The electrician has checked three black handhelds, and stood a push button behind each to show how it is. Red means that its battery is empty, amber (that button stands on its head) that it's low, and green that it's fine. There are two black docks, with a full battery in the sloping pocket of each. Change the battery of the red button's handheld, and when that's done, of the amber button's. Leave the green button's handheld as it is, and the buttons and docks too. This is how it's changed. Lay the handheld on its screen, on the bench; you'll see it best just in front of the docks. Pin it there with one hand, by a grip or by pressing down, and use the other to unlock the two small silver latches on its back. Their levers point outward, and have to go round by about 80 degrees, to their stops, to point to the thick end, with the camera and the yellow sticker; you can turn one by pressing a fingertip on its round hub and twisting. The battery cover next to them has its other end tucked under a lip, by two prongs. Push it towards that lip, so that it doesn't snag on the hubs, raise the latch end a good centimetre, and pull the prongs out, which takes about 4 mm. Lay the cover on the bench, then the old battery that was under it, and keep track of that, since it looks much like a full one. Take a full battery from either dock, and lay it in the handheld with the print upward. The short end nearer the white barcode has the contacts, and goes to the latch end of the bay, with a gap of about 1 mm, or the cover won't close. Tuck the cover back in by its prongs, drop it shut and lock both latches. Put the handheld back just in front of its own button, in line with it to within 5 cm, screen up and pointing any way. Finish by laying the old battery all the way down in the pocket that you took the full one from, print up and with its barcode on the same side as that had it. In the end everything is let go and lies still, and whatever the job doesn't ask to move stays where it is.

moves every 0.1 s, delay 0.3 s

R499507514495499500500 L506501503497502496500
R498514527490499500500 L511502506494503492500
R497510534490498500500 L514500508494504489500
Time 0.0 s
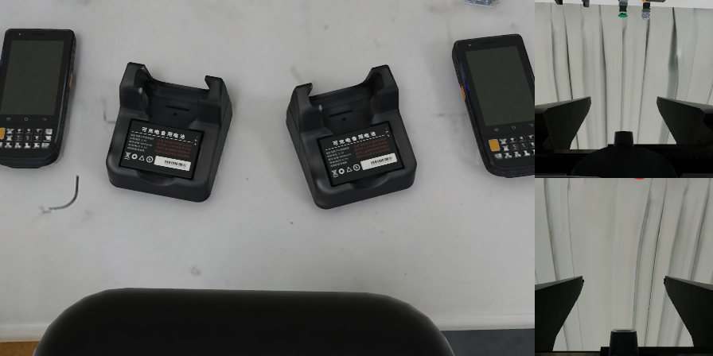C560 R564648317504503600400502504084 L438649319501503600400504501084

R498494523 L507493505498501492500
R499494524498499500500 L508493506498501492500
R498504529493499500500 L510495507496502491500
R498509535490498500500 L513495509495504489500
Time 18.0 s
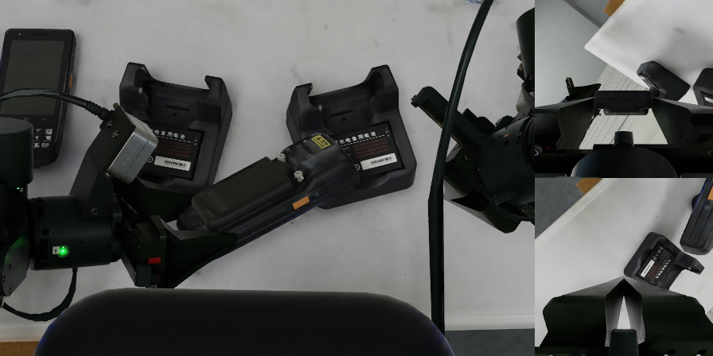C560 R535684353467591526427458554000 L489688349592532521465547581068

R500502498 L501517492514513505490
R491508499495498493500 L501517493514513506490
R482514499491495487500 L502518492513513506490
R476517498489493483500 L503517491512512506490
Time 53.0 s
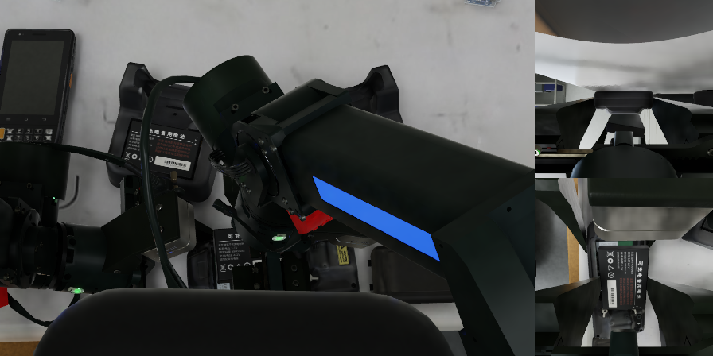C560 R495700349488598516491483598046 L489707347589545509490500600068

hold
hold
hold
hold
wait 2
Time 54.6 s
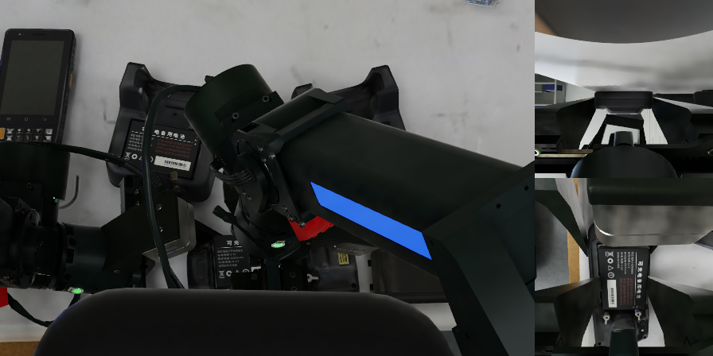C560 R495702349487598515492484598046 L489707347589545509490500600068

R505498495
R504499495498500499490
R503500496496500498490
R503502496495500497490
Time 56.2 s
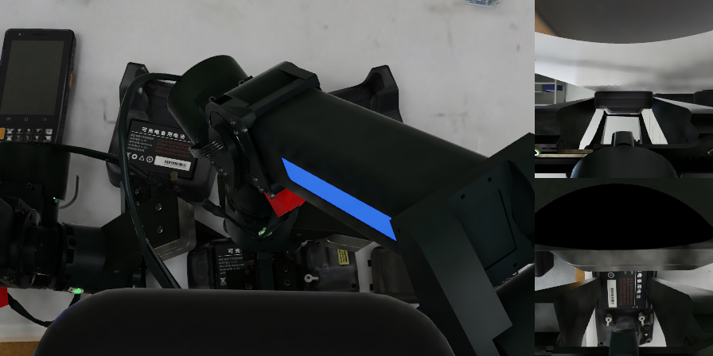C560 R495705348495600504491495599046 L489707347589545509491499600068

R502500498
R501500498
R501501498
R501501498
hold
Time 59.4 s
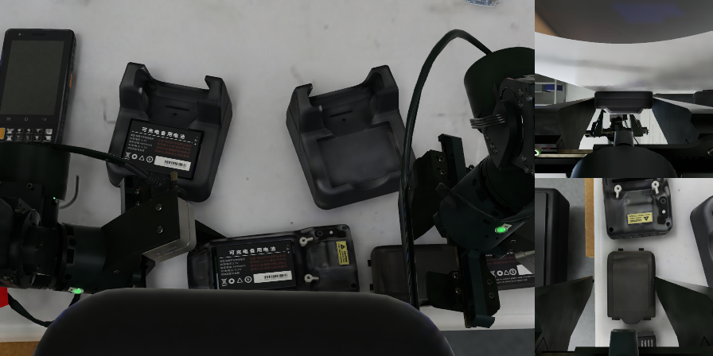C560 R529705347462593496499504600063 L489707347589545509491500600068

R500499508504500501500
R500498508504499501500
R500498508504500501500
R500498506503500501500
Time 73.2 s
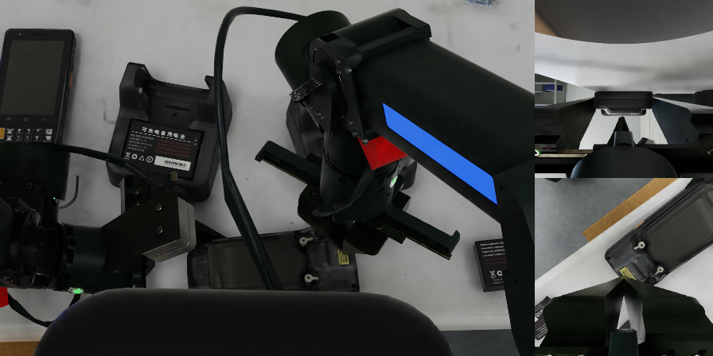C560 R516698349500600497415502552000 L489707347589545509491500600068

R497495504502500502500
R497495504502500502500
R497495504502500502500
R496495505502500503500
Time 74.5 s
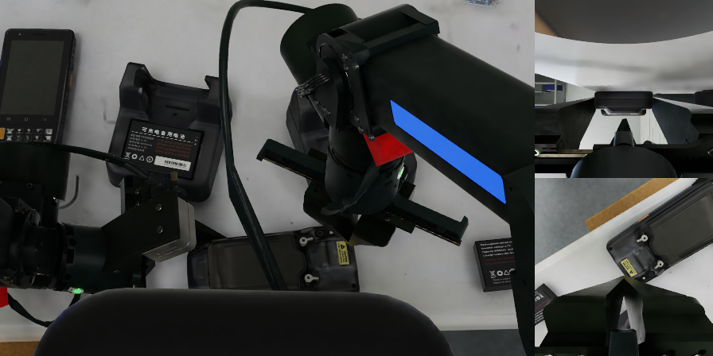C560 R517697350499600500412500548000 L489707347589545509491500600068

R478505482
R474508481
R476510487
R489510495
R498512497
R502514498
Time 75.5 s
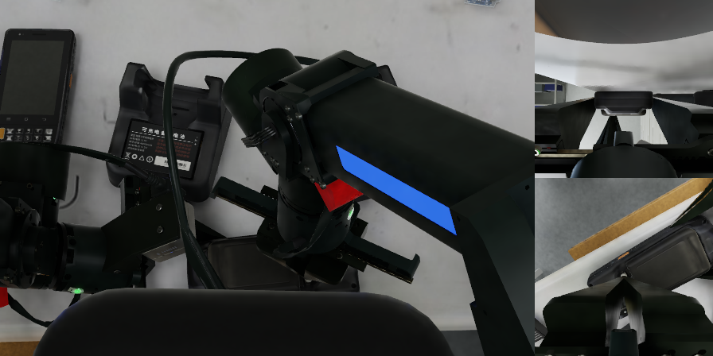C560 R507702344499600501411499546000 L489707347589545509491500600068

R502507498
R502507498
R502507498
R502507498499523499500
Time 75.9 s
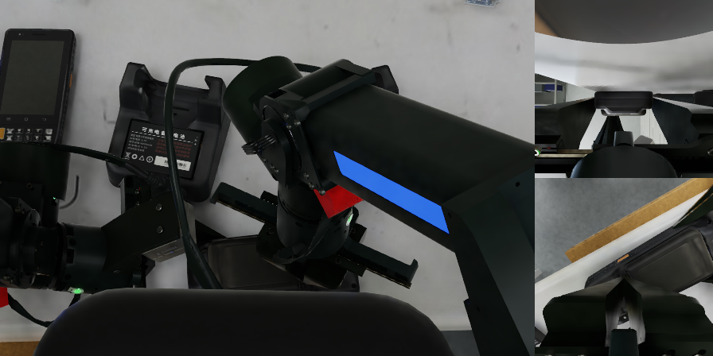C560 R507703344499600501411499546000 L489707347589545509491500600068

R502507498499546499500
R502507498499559500500
R503507498498563500500
R503507498498564500500
R503507497498564499500
R503507497498564499500
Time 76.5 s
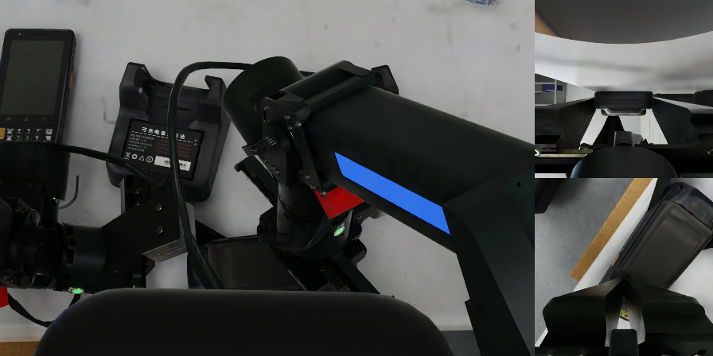C560 R507703345499600501455498589000 L489707347589545509491500600068

R504507496497564500500
R504507496497564500500
R503507495497564500500
R503507494497542499500
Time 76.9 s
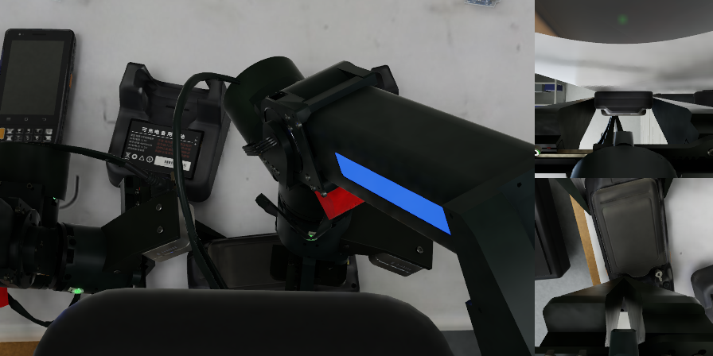C560 R507703345499600501531499595000 L489707347589545509491500600068

R503507493497519499500
R504498493497506498500
R504489492497502498500
R503491501496501498500
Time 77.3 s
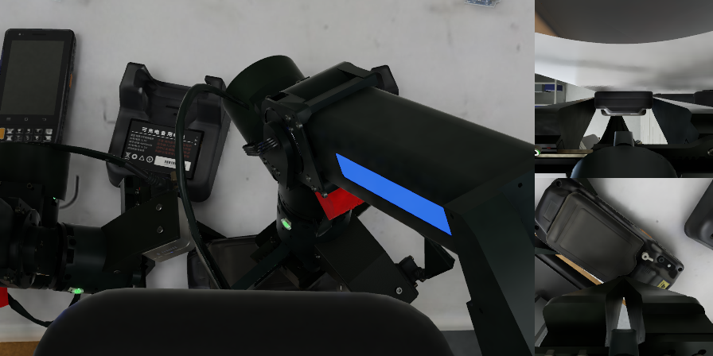C560 R507703346498600503576500565000 L489707347589545509491500600068

R501494514
R500500520
R503504518497500498500
R502502508497499499500
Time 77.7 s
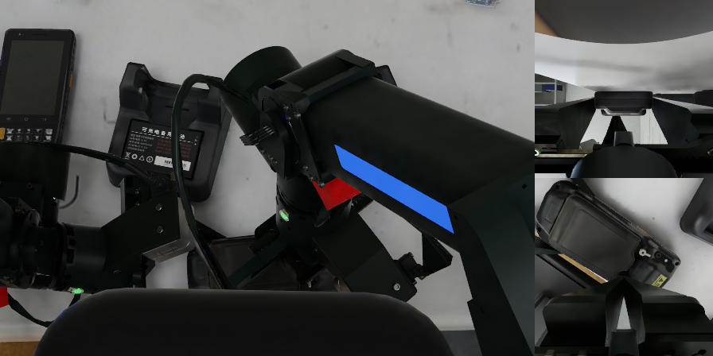C560 R506700349499600503577499564000 L489707347589545509491500600068

R503502499497499499500
R503505494497500499500
R502509495
R501512495
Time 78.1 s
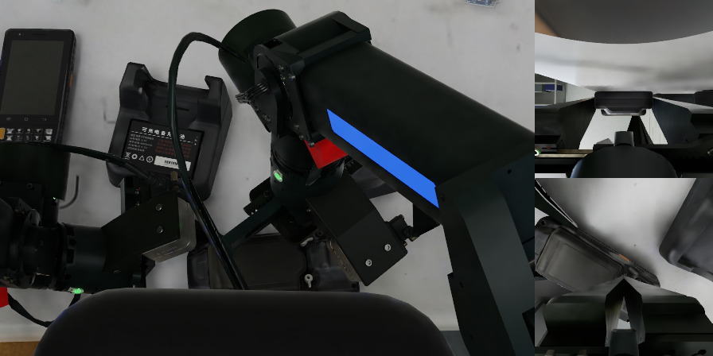C560 R506701355499600502577499564000 L489707347589545509491500600068

R501513496
R501509496
R501507496
R501507496
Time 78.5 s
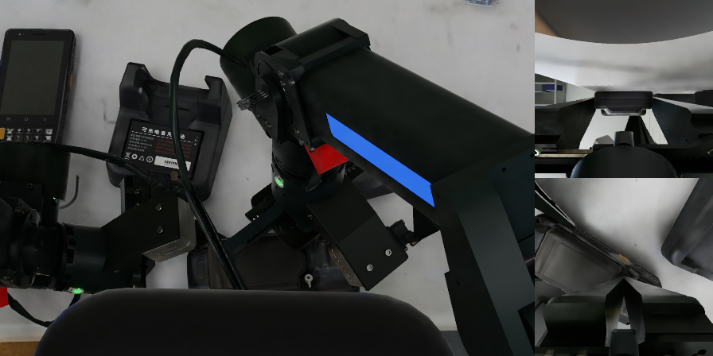C560 R506703355499600501577500564000 L489707347589545509491500600068

R501507496
R501507496498478499500
R501507496498455498500
R501507496499441498500
R502507496499437498500
R502507497499436498500
R502506497499436498500
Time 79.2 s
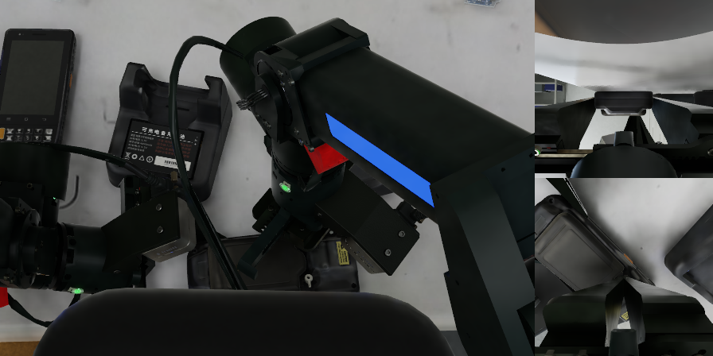C560 R506703355499600501544499590000 L489707347589545509491500600068

R502506498499436497500
R503507498500436497500
R503507499500436498500
R502507499500436498500
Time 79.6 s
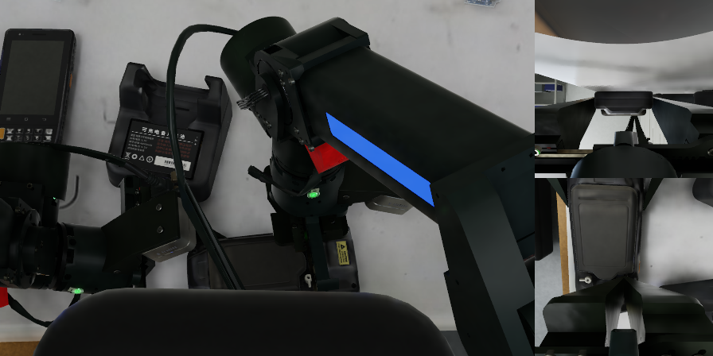C560 R506703354499600501468499595000 L489707347589545509491500600068

R502507498500459498500
R502507497499481498500
R503498497499494498500
R503489497498498498500
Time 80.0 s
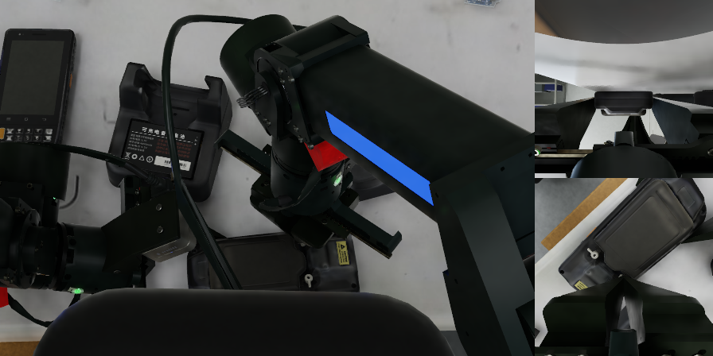C560 R506703354499600502415498552000 L489707347589545509491500600068

R513483494
R522479492
R528477491
R529477492
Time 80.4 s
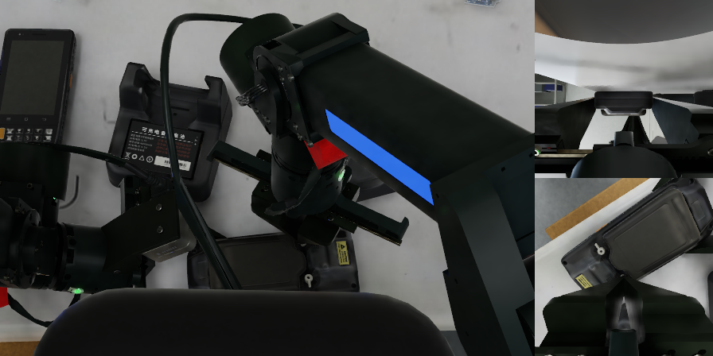C560 R507702353500600500412500548000 L489707347589545509491500600068

R517485495
R507492499
R501496500
R500496500
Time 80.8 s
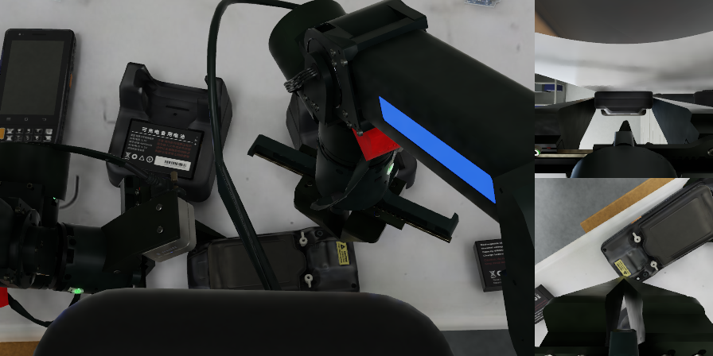C560 R517695351500600499413500549000 L489707347589545509491500600068

R500496500
R500496500
R501497500
R501497500
R501498501
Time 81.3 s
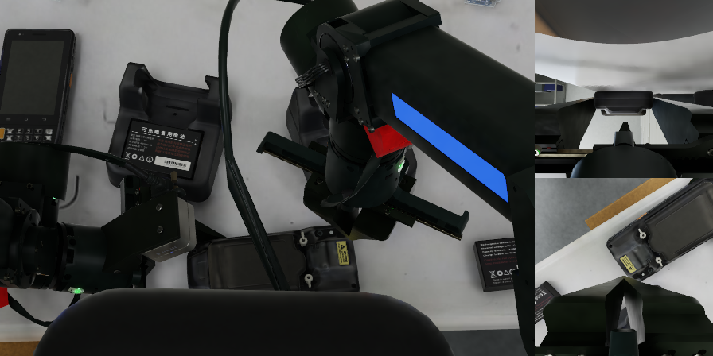C560 R517695351500600499412500548000 L489707347589545509491500600068

hold
hold
hold
R510494500505503507514
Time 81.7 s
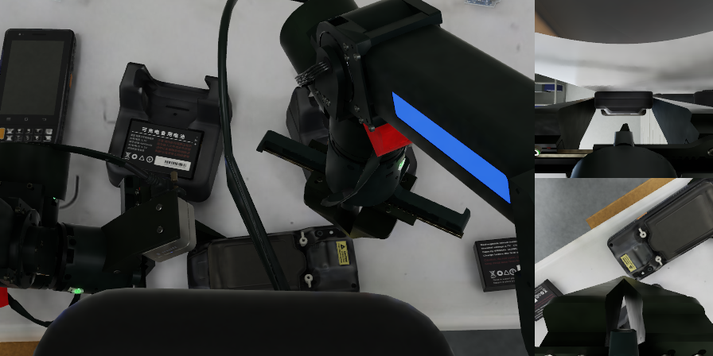C560 R517694351500600500412500548000 L489707347589545509491500600068

R520489501509505513509
R525484505512507517512
R524484508514507518506
R521485505513506519512 L500485499
R519484506513505518508 L500470497
R511488506510503513500 L501470497
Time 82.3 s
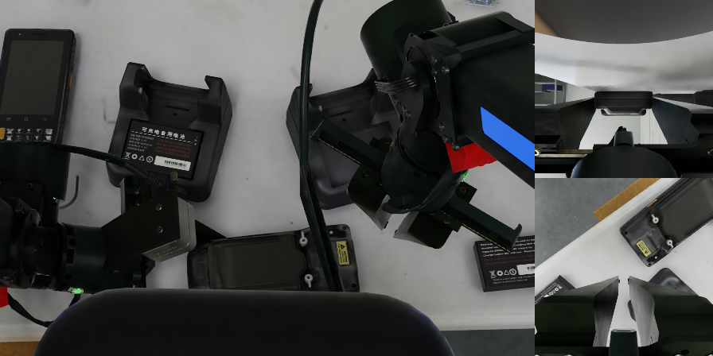C560 R527689350484598511419480555014 L489707347589545509491500600068

R512488506510503513509 L505462498500503494490
R516486504512504516509 L508451497501504491490
R520483505513506518512 L510447498497500486490
R517482507514506518508 L511449500493496481490
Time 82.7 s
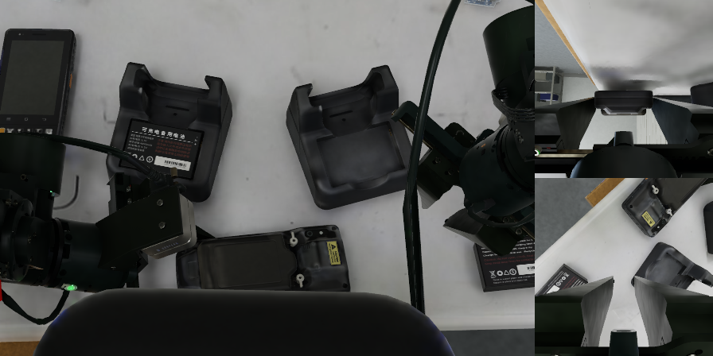C560 R533685351468592524428460556025 L486705346583554510487502599068

R509482507515505519512 L511455499488494479490
R504482507515505519509 L512454499487494478490
R499481509515506519513 L513453500487494477490
R494481510515506519509 L512453500487494477490
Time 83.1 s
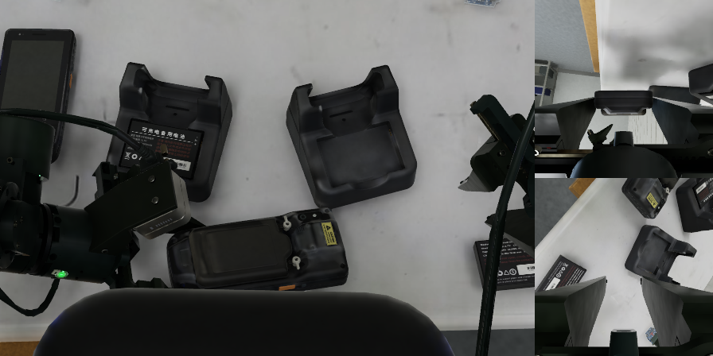C560 R541680352453579540444438556040 L485696345584553512477514596068

R487481510515506519512 L512454501488495478490
R484481510515506519509 L512455501489495478490
R478481511515507519513 L514456500489496478490
R472480511515506519509 L515457500489496479490
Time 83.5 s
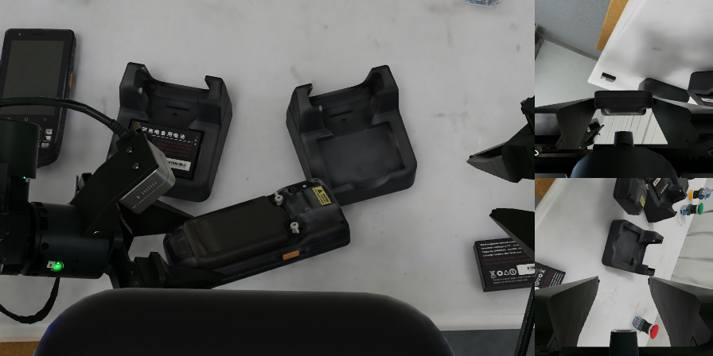C560 R540676353442560555465420549055 L486690346587546518463536586068

R480485508511504513500 L516457501490497479490
R493489506506502506500 L516458501490497480490
R500493504503501502500 L517460502490497481490
R500497501 L517462502490497482490
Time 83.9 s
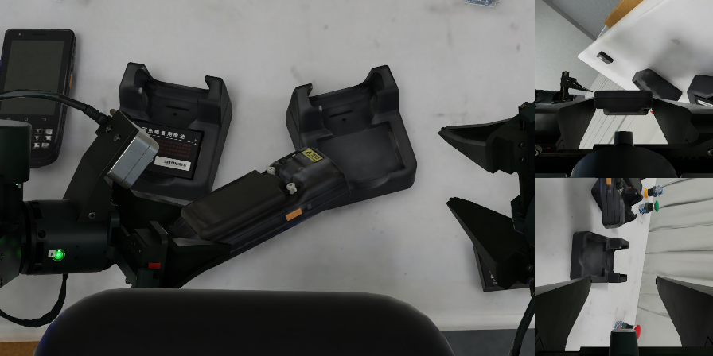C560 R531672356436539566486409539068 L488685348589539525456557569068

R500497501 L517464503491497483490
R499497501 L517465503491497484490
R499498500 L518465504492497484490
L518466504491497485490
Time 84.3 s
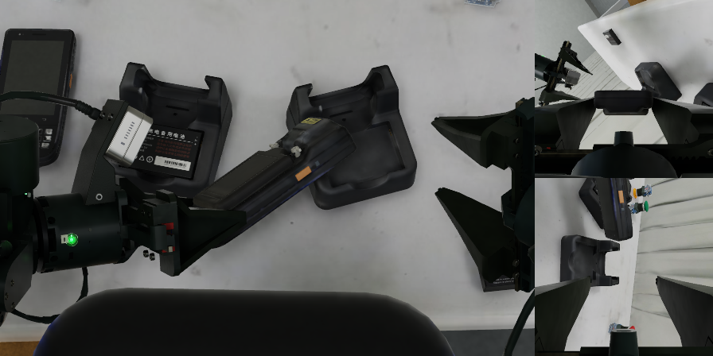C560 R532671357436537568488408538068 L491681350589532532456576548068

L518467504491497485490
L519468503491497485490
L519468504492497485490
L519468504492497486490
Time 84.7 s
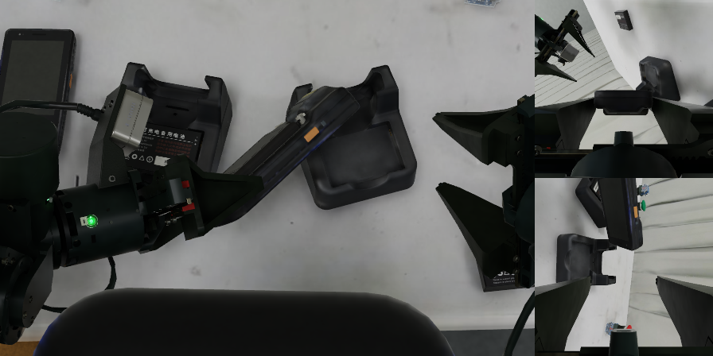C560 R532670357436536568488408537068 L495677353587529540460588525068

L519468504492497486490
L519466505492496486490
R491497502504502505508 L519464505494497487490
R484495504506504509508 L518464505497499488490
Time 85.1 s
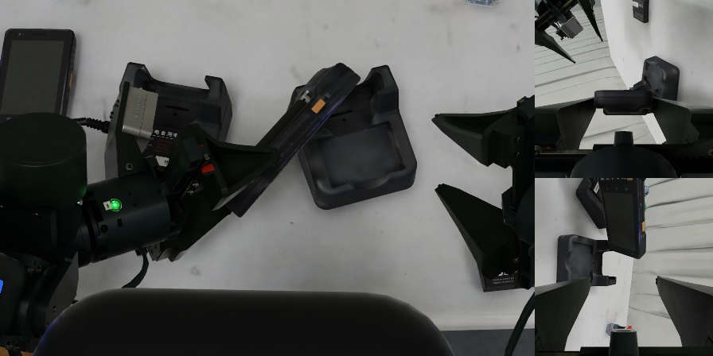C560 R532670357436536568488408537068 L499676356584528547468595500068

R482491506508504510505 L516467503499501489490
R490491506506504507500 L513470500502503491490
R493492505505504506508 L513469500503504491490
R493495504504503505508 L513468500504504491490
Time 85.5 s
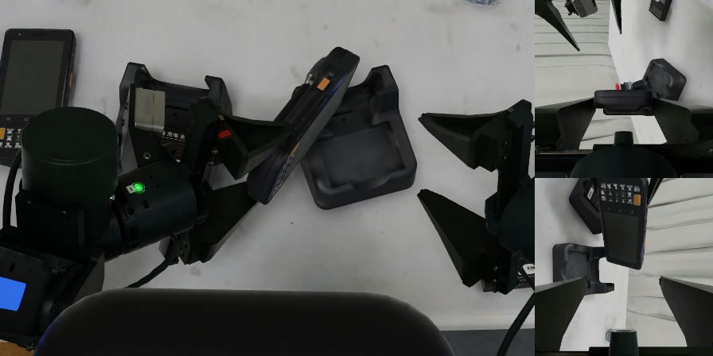C560 R527670357435527571497406533075 L502674358580529553477596482068

R492496503504503505505 L514468500505504491490
R493495503504503505500 L514468500505505492490
R493495503504503505500 L514468500505505492490
R494496503503503505500 L513468500505505492490
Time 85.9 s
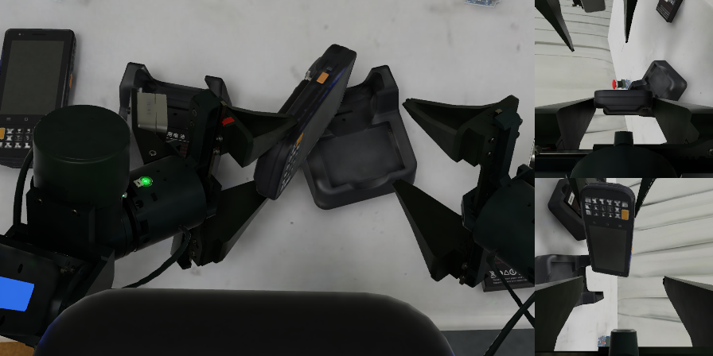C560 R524668358436519574504404528083 L503673359578530555482595474068

R494496503503503504500 L513469499505505492490
R496497502502502503500 L513469499507506493490
R499498501 L512469498508507493490
L511469498509508493490
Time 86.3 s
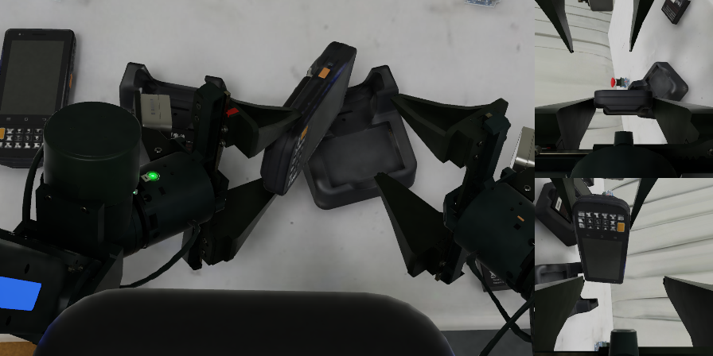C560 R521667359437512577511404524083 L503673360577531556485594469068

L511469498509508494490
L511469498510508494490
L511469498510508494490
L510475497509507495490
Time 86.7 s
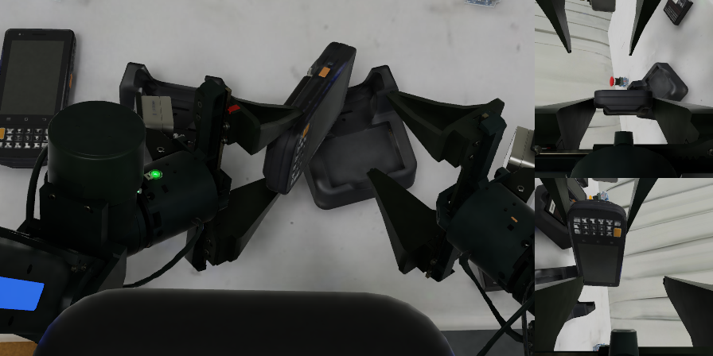C560 R520666359437511577512404523083 L504673360576531556486593467068

L507485496505506497490
L504494497502503498490
L502497498
L501498500
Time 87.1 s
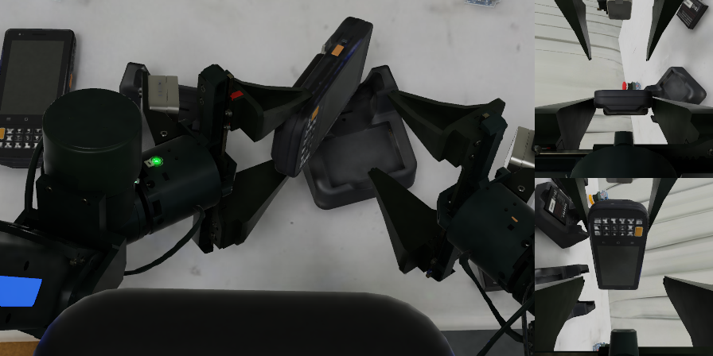C560 R520666359437511577512404523083 L506666360581523554488596475068

hold
hold
hold
R492502512
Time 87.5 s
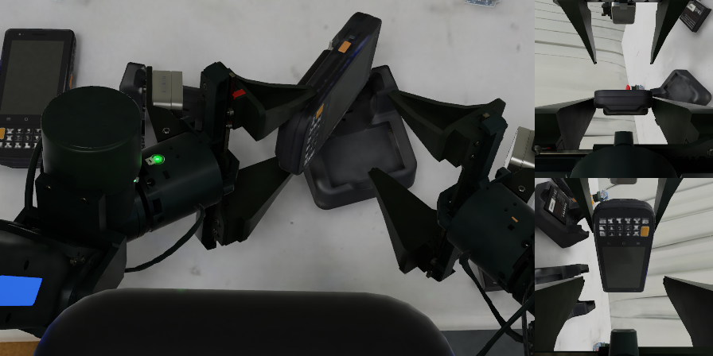C560 R520666359438511577512404523083 L507665360581522554489597477068

R486503521500498500500
R487502518
R489503514
R489503513
R490503513
R493503509
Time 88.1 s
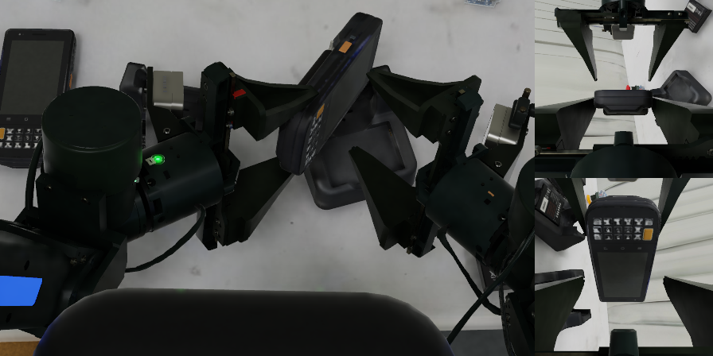C560 R516667366436510576512403523083 L507665360581522554489597476068

R495503508
R494502507
R494502507
R494502506
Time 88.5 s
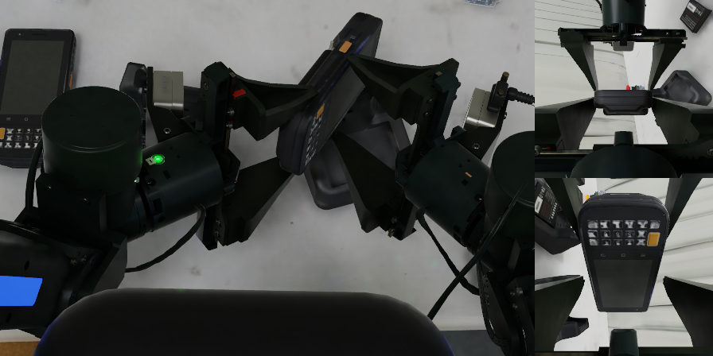C560 R513668369436510576512403523083 L507665360581522554489597476068

R496502505
R496502505
R496502505
R497502503
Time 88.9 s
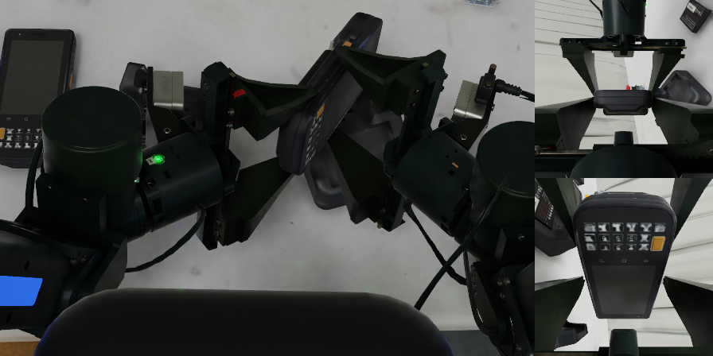C560 R511668371436510576512403523083 L507665360581522554489597476068

R499501502
R499501501499500500460
R500502501499500500460
R499501501500500500460
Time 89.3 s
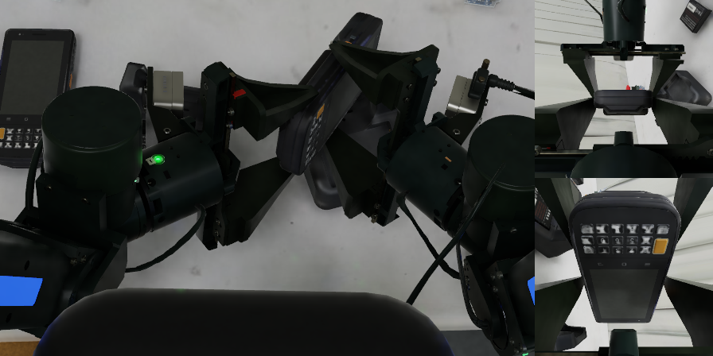C560 R510668372436510576512403523083 L507665360581522554489597476068

R499501501500500500460
R500500501500500500460
hold
hold
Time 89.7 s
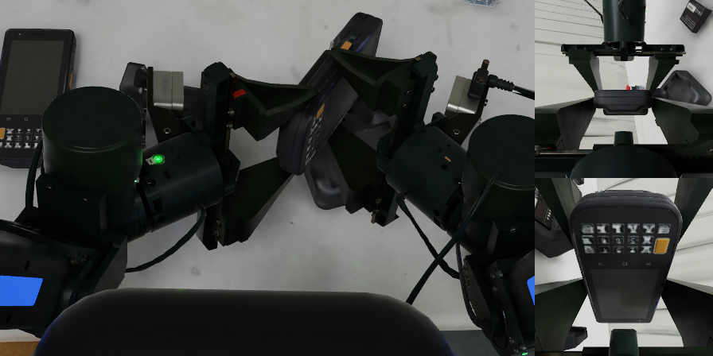C560 R510669373436511576512404524070 L507665360581522554489597476068

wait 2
L499500499500501500517
L499500499500501500517
L487497491500501501514
R500497500 L474497484
R500496500 L466496480
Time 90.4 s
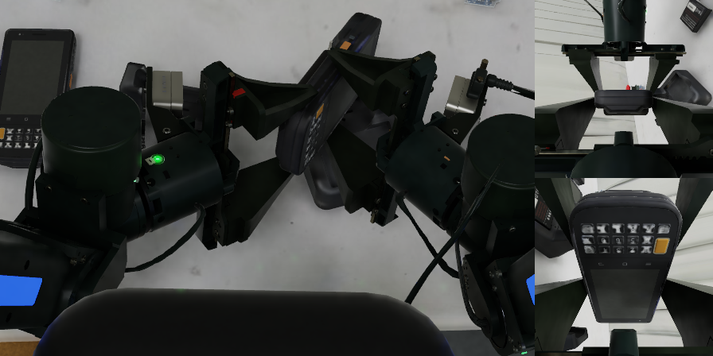C560 R510670373436512576512404525070 L507664360582521553490597478081

R499497500 L465498480
R509499502501497493490 L478504487497499502500
R518500504500494486490 L491511493496499502500
R524500506500492481490 L497513496495499502500
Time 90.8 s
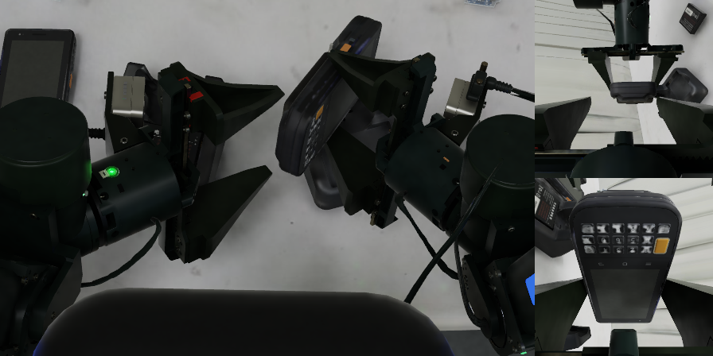C560 R510670373437512576512404525070 L496658354582519554490598481084

R524498506501491480490 L497512498496499502500
R521501503500490480490 L497512498496499502500
R520502503499489480490 L497511498496499502500
R521502503499490480490 L498509499496499501500
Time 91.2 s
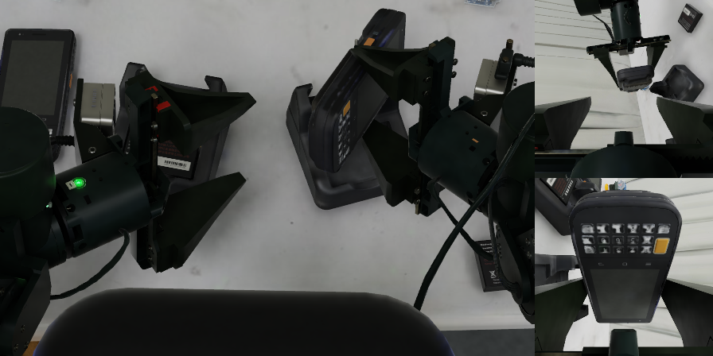C560 R518671375436526572490404526070 L495658352582519553490598481084

R522501503500490481490 L498506500
R522501502500489481490 L498504500
R521500503499489481490 L499502500
R521501503499489481490
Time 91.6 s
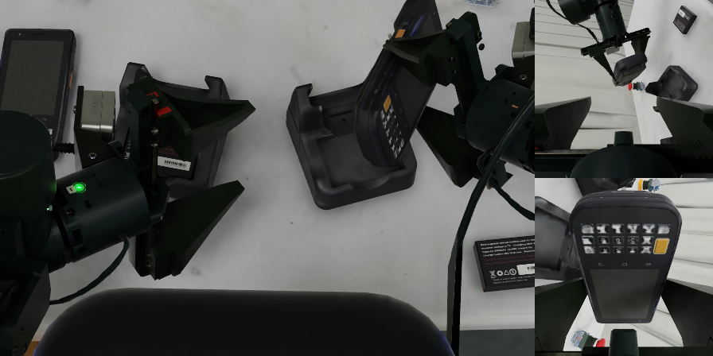C560 R528673378437543565464410525070 L495661352582521553489597478084

R521503503499490481490
R521507502498490480490
R521508503498491480490
R519508504498490481490
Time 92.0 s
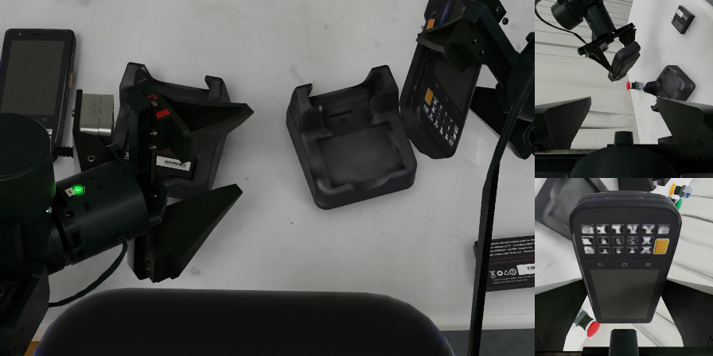C560 R537674381443558558440422519070 L494661352582522553489597477084

R518509505498491481490
R517512505498491481490
R515512506498491481490
R513514507498491482490
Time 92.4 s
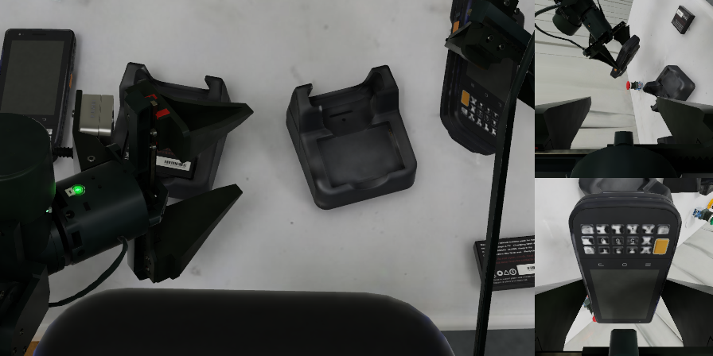C560 R545677384454572552420441512070 L494661352582522553489597477084

R512515508498491482490
R509518509498491481490
R507519509498491481490
R506520510498492481490
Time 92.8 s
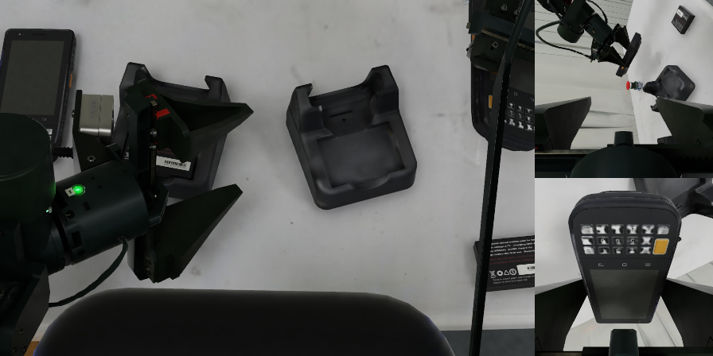C560 R552683387469582548407462504070 L494661352582522553489597477084

R507520510498492481490
R507522510498493483490
R506524509498494485490
R504524505499496491490
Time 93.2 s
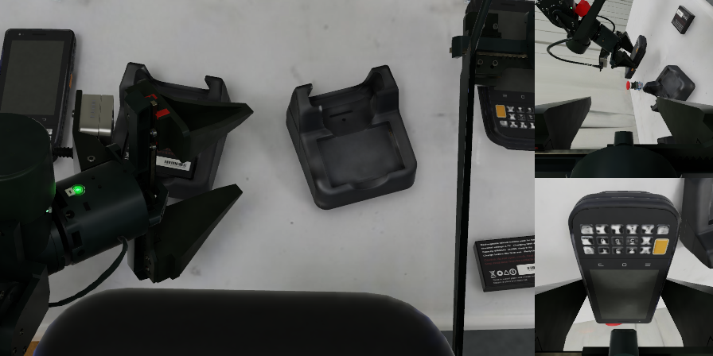C560 R555691391486589544401487494070 L494661352582522553489597477084

R501520502500498497490
R499515502
R499513501
R499511500
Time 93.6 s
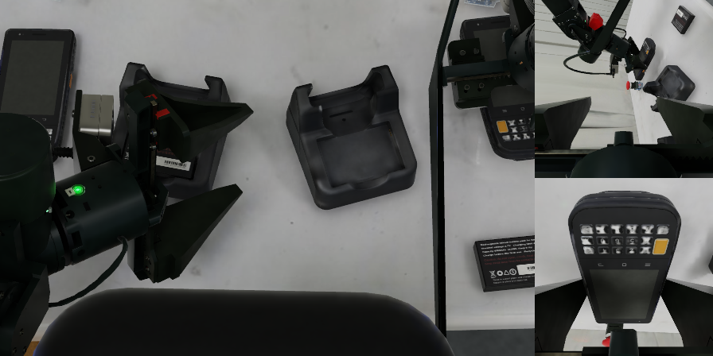C560 R556700393495590542401500487070 L494661352582522553489597477084

R499507500
R498506500
R499507499
R499506499
